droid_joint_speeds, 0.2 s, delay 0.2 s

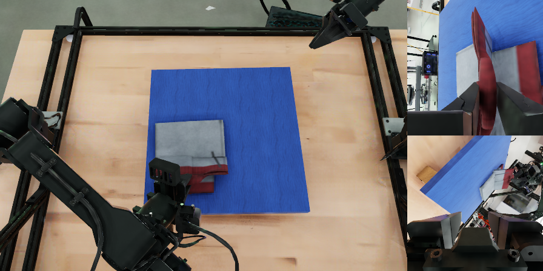R joints -63 98 73 -77 -59 -42, 173 -207 200, -50 71 -50, -63 10 77, 39. L joints -38 124 100 -77 -57 -32, -133 72 155, 72 -44 -53, -59 0 -80, 12. Camera -309 22 801, 39 2 -92, 2 -100 -2

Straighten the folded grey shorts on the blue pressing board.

[0.00, 0.00, 0.00, 0.00, 0.00, 0.00, 0.50, -0.02, 0.05, -0.03, 0.03, -0.01, -0.04, 1.00]
